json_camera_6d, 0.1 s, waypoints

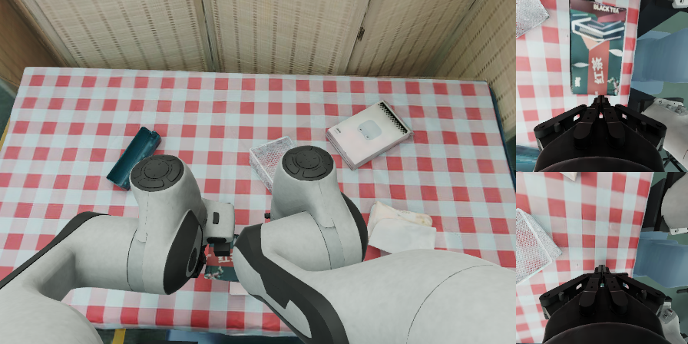R 63 168 744, -1 56 83, 2 83 -55, 1. L -121 180 732, 3 55 83, 1 83 -55, 1. Camera 869, -1 -38 -92
{"right": {"position": [0.063, 0.168, 0.744], "rotation": [1.000, -0.014, 0.022, 0.024, 0.832, -0.555], "gripper": 0.001}, "left": {"position": [-0.121, 0.180, 0.732], "rotation": [0.999, -0.027, -0.020, 0.012, 0.833, -0.554], "gripper": 0.001}}

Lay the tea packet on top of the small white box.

{"right": {"position": [0.054, 0.172, 0.752], "rotation": [0.999, 0.008, 0.041, 0.016, 0.842, -0.540], "gripper": 0.000}, "left": {"position": [-0.116, 0.189, 0.748], "rotation": [0.998, -0.045, -0.040, 0.016, 0.838, -0.546], "gripper": 0.000}}
